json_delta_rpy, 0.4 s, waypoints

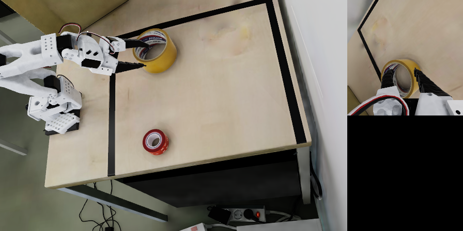R 225 49 86, 60 12 -79, -52 -69 -50, 35. Camera 481 -377 631, -30 43 -85, 94 -4 -35

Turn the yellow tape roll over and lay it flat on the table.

{"arm": {"position": {"x": 3.3, "y": 6.5, "z": -1.5}, "rotation": {"roll": -16.8, "pitch": 3.7, "yaw": 23.3}, "grip": 0.30}}
